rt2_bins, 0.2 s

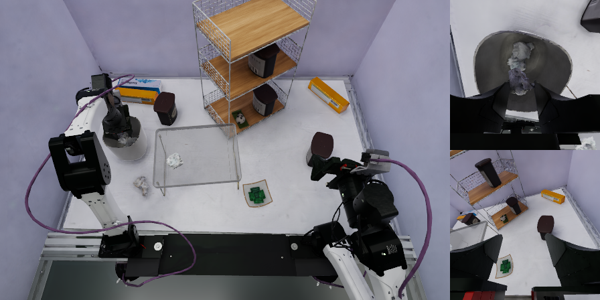R 182 -292 287, 100 2 -9, -1 -96 -26, 91. L 378 380 114, 29 9 -95, 26 -96 -1, 44. Camera -156 -10 940, 49 2 -87, 0 -100 -2

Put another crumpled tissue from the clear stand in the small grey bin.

0 128 128 128 128 128 128 0 128 128 127 129 128 128 151
